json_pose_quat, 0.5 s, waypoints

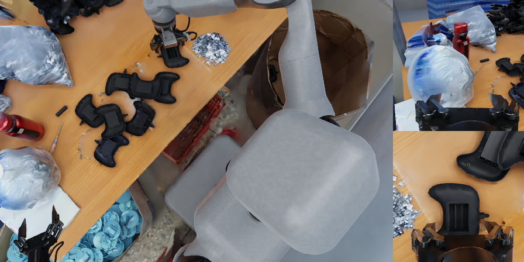R 540 -239 10, 0 0 -100, 52 85 0, 87. L 414 436 173, 75 -33 -58, -39 -92 2, 88. Camera 130 64 1108, 11 -13 -99, -74 -67 0
{"right": {"position": [0.540, -0.239, 0.010], "rotation": [0.001, -0.271, -0.963, 0.001], "gripper": 0.087}, "left": {"position": [0.414, 0.436, 0.173], "rotation": [0.100, 0.871, -0.171, 0.449], "gripper": 0.088}}

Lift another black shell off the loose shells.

{"right": {"position": [0.538, -0.233, 0.063], "rotation": [-0.005, -0.248, -0.969, -0.001], "gripper": 0.088}}
